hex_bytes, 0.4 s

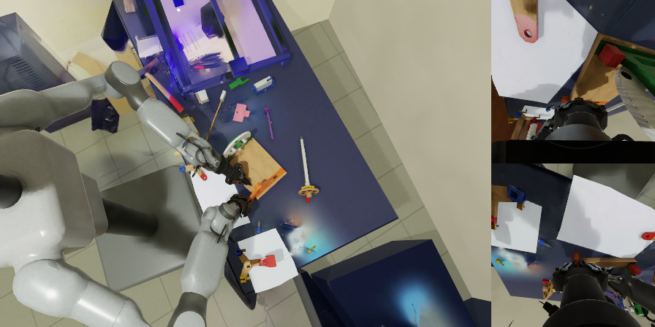R 21 1304 187, 36 87 34, -68 0 73, 10. L 24 1314 249, 65 70 -29, 51 -12 85, 0. Camera 1344, 0 97 25, 100 0 0

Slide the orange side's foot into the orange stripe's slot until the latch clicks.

7A87FC836800800800FFF7FB8017FB800800800FFF
